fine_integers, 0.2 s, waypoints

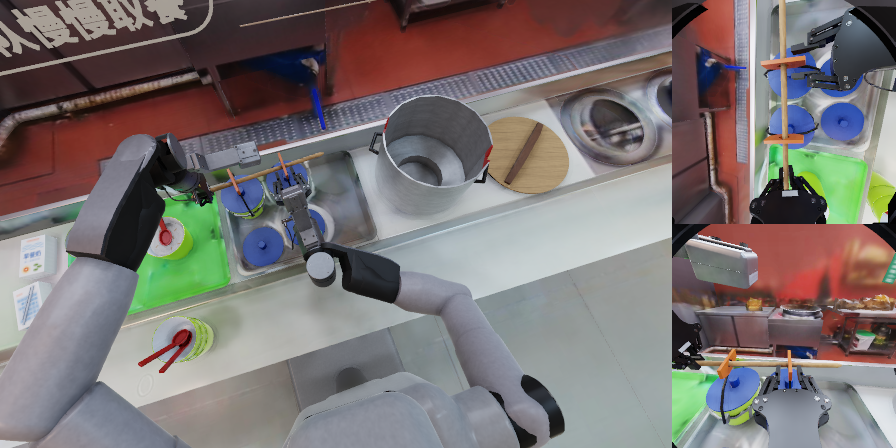R 582 3 153, 99 6 -8, 6 -100 0, 29. L 599 191 155, 28 0 -96, -96 -5 -28, 9. Camera 187 4 845, 32 -11 -94, -31 -95 0
58207,331,15263,-22833,-631,-20976,2946,59877,19093,15547,-21248,20151,-2981,944

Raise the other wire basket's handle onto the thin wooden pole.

57914,122,15248,-22788,-714,-20952,3026,59874,19184,15506,-21232,20133,-2946,0
